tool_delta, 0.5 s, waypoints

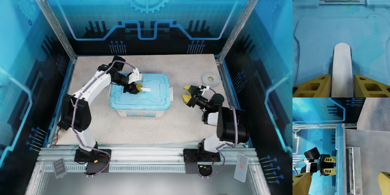R 217 788 485, -80 1 59, 1 100 -1, 75. L -38 757 491, 78 62 -3, -2 -4 -100, 24. Camera 959, 0 87 50, 100 0 0

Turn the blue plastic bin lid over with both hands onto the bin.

R500500500500500500501 L501499501501500503489
